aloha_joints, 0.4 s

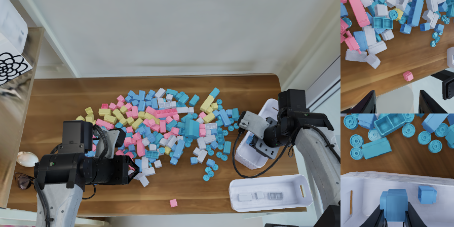R joints -9 86 59 -55 -16 -64, 282 -225 91, 17 25 -95, 83 -55 0, 18. L joints -1 68 60 -72 29 3, 209 144 173, 15 -49 -86, -15 -87 47, 42. Camera 58 39 865, 40 -2 -92, -7 -100 -1
[-0.021, 1.183, 1.048, -1.257, 0.509, 0.047, 0.43, -0.149, 1.497, 1.028, -0.964, -0.273, -1.112, 0.19]

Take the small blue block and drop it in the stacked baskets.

[-0.001, 1.207, 1.088, -1.293, 0.460, 0.088, 0.44, -0.148, 1.520, 0.948, -0.888, -0.249, -1.092, 0.04]
